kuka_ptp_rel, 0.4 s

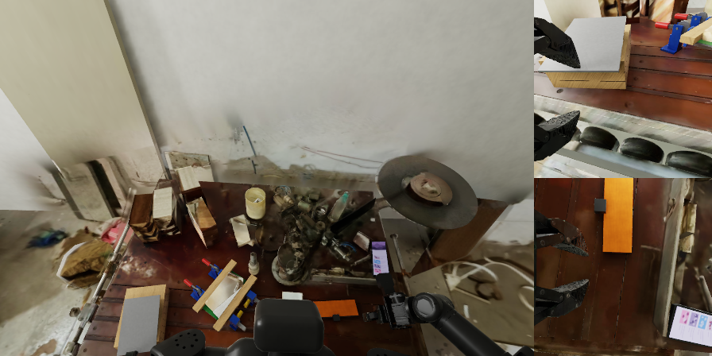R joints -73 -102 85 -133 -124 53 -41, 261 -366 74, 20 3 -98, 14 -99 -1, 39. L joints -55 142 -138 -131 -24 5 31, 61 504 42, 71 15 -69, -67 -15 -72, 68. Camera -92 34 1226, 68 4 -74, 7 -100 1

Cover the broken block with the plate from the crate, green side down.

R: GRIP(40.0)
L: PTP_REL {A1 1.72, A2 1.82, A3 1.65, A4 -1.11, A5 0.11, A6 -1.32, A7 -0.28}
L: GRIP(66.4)
